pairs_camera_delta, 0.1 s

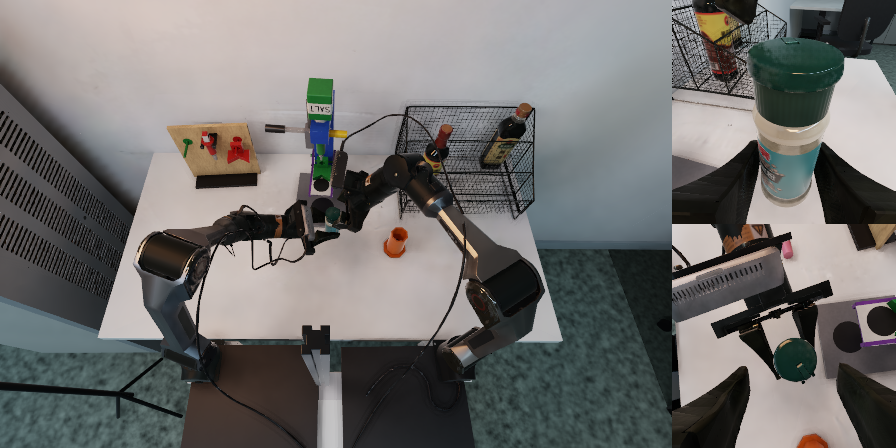R 11 -29 824, -51 32 80, 17 -88 45, 65. L -8 8 909, 92 2 40, 17 88 -44, 38. Camera 965, 2 -46 -89

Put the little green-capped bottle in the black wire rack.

R: position x=-8 y=+2 z=+11 rotation rx=+0.7 ry=-1.0 rz=+0.5 grip=+1 | L: grip=-16
